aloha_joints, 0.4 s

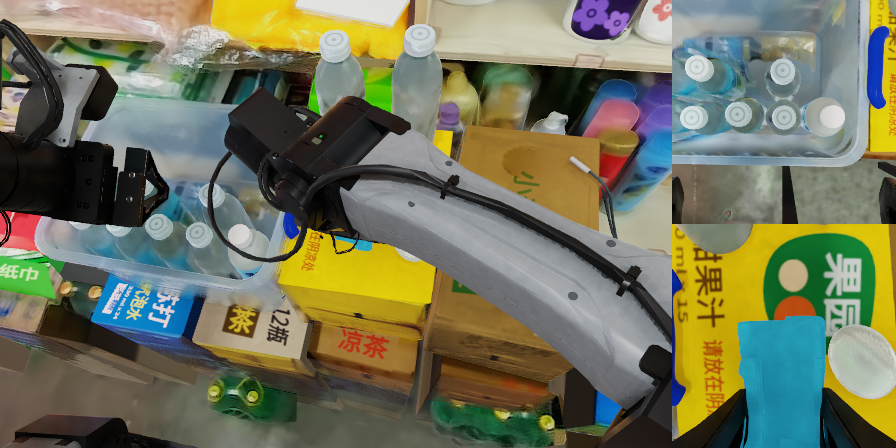R joints 59 139 128 -66 22 60, 326 103 97, 44 -1 -90, -7 -100 -2, 36. L joints 7 64 63 -62 4 6, 259 335 209, 46 0 -89, 1 -100 1, 97. Camera 63 30 590, 43 17 -89, 19 -98 -10
[0.129, 1.122, 1.106, -1.088, 0.061, 0.111, 0.99, 1.027, 2.421, 2.240, -1.160, 0.389, 1.048, 0.37]

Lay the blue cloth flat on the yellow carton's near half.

[0.129, 1.122, 1.106, -1.088, 0.061, 0.111, 1.00, 1.051, 2.511, 2.199, -1.022, 0.340, 0.920, 0.33]
